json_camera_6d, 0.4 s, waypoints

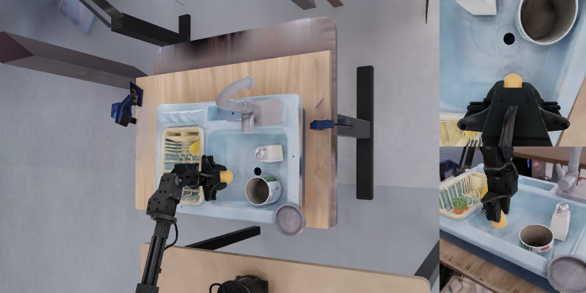R -1 69 905, 57 3 82, 7 99 -9, 25. Camera 820, -58 -1 -82
{"arm": {"position": [-0.001, 0.069, 0.905], "rotation": [0.815, -0.113, -0.568, 0.075, 0.993, -0.091], "gripper": 0.025}}

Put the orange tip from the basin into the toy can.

{"arm": {"position": [0.006, 0.079, 0.846], "rotation": [0.745, -0.415, -0.522, 0.328, 0.910, -0.254], "gripper": 0.020}}
